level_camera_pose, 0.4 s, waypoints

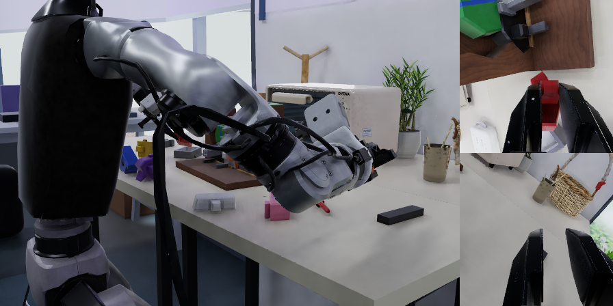R 200 129 661, 54 4 84, 72 -55 -43, 19. L -119 160 1080, 66 75 -4, -73 62 -27, 14. Camera 236, 0 19 98, 100 0 0
R550532415554504584572445457019 L470540520566575496427562473014

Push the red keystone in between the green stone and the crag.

R550532415553504584572445457018 L472540518558581499419558505000
